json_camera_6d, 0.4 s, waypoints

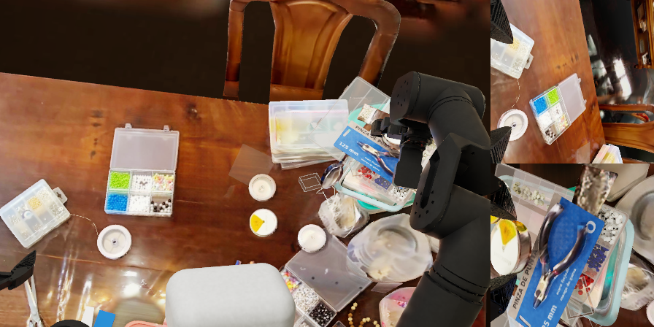R 321 -56 1463, 3 12 99, -98 -18 6, 64. L -453 150 1382, 39 -45 80, 88 44 -18, 92. Camera 1565, 0 -36 -93
{"right": {"position": [0.321, -0.056, 1.463], "rotation": [-0.189, 0.975, -0.115, -0.981, -0.184, 0.057], "gripper": 0.064}, "left": {"position": [-0.453, 0.150, 1.382], "rotation": [0.268, -0.775, -0.572, 0.879, 0.439, -0.184], "gripper": 0.092}}

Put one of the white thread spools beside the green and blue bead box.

{"right": {"position": [0.194, -0.050, 1.359], "rotation": [0.181, 0.983, 0.021, -0.977, 0.182, -0.112], "gripper": 0.057}, "left": {"position": [-0.453, 0.150, 1.382], "rotation": [0.268, -0.775, -0.572, 0.879, 0.439, -0.184], "gripper": 0.092}}
